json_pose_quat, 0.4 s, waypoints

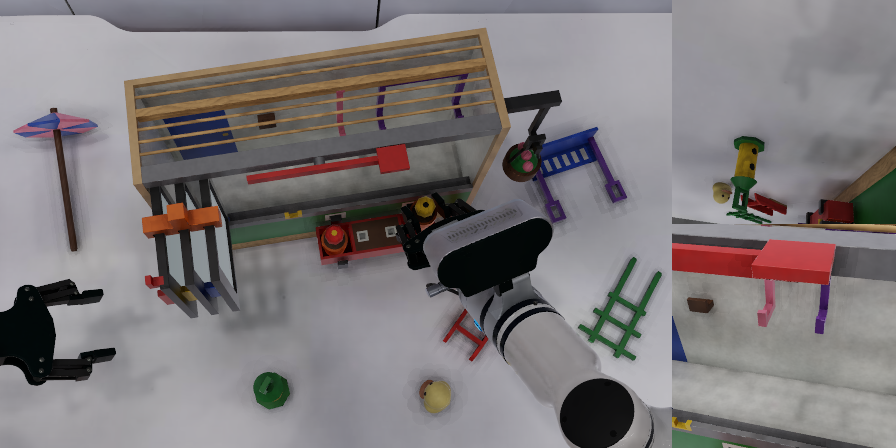R 399 -89 119, 71 31 -63, 40 -92 0, 28. L 281 240 142, 21 -84 -50, 95 30 -10, 54. Camera 156 4 868, 30 0 -96, -1 -100 0
{"right": {"position": [0.399, -0.089, 0.119], "rotation": [0.085, -0.884, -0.185, -0.420], "gripper": 0.028}, "left": {"position": [0.281, 0.240, 0.142], "rotation": [0.374, 0.494, 0.713, -0.329], "gripper": 0.054}}

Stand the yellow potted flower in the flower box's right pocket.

{"right": {"position": [0.397, -0.089, 0.111], "rotation": [0.087, -0.885, -0.184, -0.419], "gripper": 0.017}, "left": {"position": [0.281, 0.239, 0.142]}}
